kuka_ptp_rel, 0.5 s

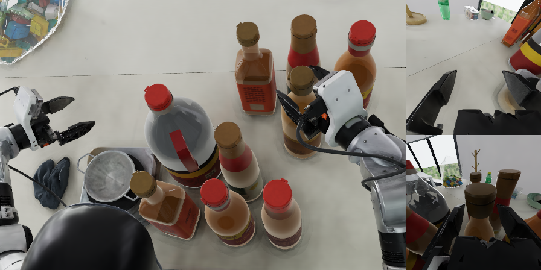R joints -25 -64 -4 -12 65 31 28, 354 -153 209, 72 68 -14, 68 -73 -2, 57. L joints -29 53 10 33 -24 24 -71, 351 262 84, 65 -65 -41, -63 -75 19, 82. Camera 8 -181 840, 37 23 -90, 13 -97 -19

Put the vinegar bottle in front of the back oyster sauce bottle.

R: PTP_REL {A1 -0.07, A2 0.23, A3 -0.11, A4 0.03, A5 -0.31, A6 0.16, A7 0.24}
R: GRIP(66.1)
